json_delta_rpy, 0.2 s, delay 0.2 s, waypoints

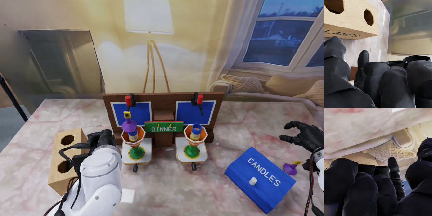R 515 -474 182, 59 64 -50, -75 66 -6, 35, tips -19 -127 181, -16 -175 184, -18 -134 104, -4 -136 98, 14 -135 95. L 392 237 203, -1 59 -81, 100 -3 -3, 28, tips 9 134 195, 10 173 183, 1 131 108, 14 131 99, 30 132 94. Camera 84 -9 723, 71 2 -70, 3 -100 0

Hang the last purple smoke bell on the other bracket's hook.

{"right": {"position": {"x": -28.3, "y": -51.0, "z": -30.0}, "rotation": {"roll": 2.7, "pitch": -1.6, "yaw": -2.8}, "grip": 0.39, "thumb": {"thumb_x": 0.6, "thumb_y": -0.6, "thumb_z": -0.2}, "index": {"index_x": 0.5, "index_y": 0.6, "index_z": -0.3}}, "left": {"position": {"x": -0.1, "y": -0.5, "z": -0.5}, "rotation": {"roll": 0.0, "pitch": -0.1, "yaw": -0.1}, "grip": 0.32, "thumb": {"thumb_x": 0.3, "thumb_y": -0.2, "thumb_z": 0.0}, "index": {"index_x": 0.7, "index_y": -1.1, "index_z": -0.6}}}
